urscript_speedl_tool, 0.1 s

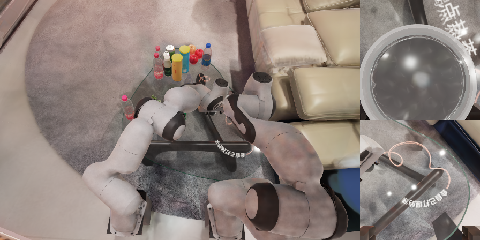R 301 866 531, 0 100 0, 74 0 -67, 78. L 214 1126 722, -1 100 -1, 100 2 5, 78. Camera 1175, 0 86 51, 100 0 0

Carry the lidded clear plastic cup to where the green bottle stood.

speedl(in_tool([0.000, 0.000, 0.000, 0.00, 0.00, 0.00]), a=5) # right
rq_move(0) # right
speedl(in_tool([0.041, 0.001, 0.003, 0.00, 0.00, 0.00]), a=5) # left
rq_move(0) # left
